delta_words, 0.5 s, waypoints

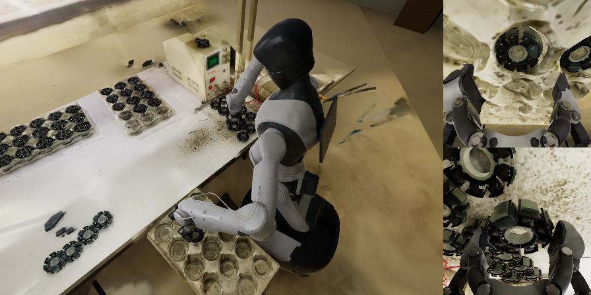R 85 1126 1065, 1 100 0, -95 1 -30, 91. L -139 1129 353, 0 100 0, 66 0 75, 98. Camera 1182, 0 79 62, 100 0 0

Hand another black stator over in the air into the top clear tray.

R left 57 up 46 near 114 tipnear 32 cw 1 tipleft 5 close 41 L right 21 up 48 away 126 tipaway 33 ccw 2 tipright 8 open 10
